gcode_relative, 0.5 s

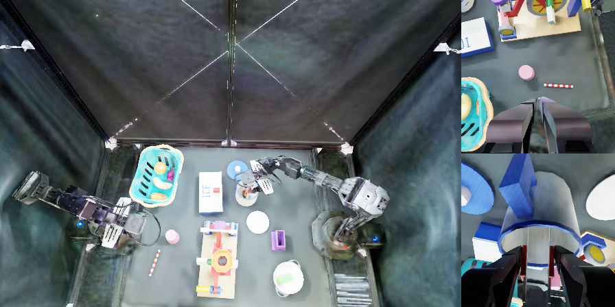R 172 -88 123, -15 47 -87, -92 -38 -4, 36. L -50 297 305, -7 -39 -92, -98 19 0, 0. Camera -229 5 1247, 44 -1 -90, 2 -100 2

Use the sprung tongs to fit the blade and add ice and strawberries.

T1 G91 G1 X0.2 Y-0.3 Z25.0 A-0.2 B0.1 C0.0 S32.1
T2 G91 G1 X16.5 Y-18.9 Z-13.6 A2.3 B-0.2 C0.8 S10.0
